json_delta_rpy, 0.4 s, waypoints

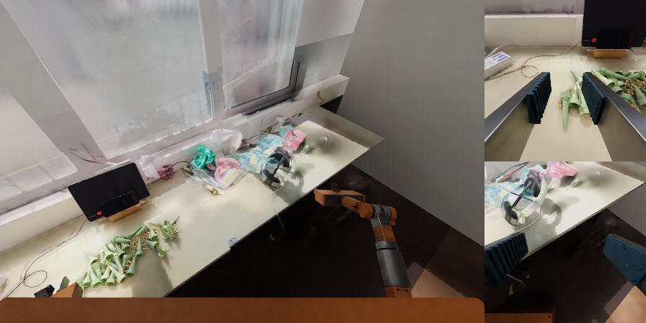R 604 -388 181, 74 0 -67, -1 -100 -1, 88. L 235 622 154, 74 49 -46, 56 -83 1, 35. Base. Camera 59 -1 921, 71 0 -71, 0 -100 0

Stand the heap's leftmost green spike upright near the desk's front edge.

{"right": {"position": {"x": 0.1, "y": 0.0, "z": -27.8}, "rotation": {"roll": 0.0, "pitch": 0.1, "yaw": 0.0}}, "left": {"position": {"x": -0.5, "y": -0.1, "z": -28.9}, "rotation": {"roll": 0.1, "pitch": 0.0, "yaw": 0.0}}, "base": {"forward": -0.1, "left": 0.0, "turn_left": 0.0}}
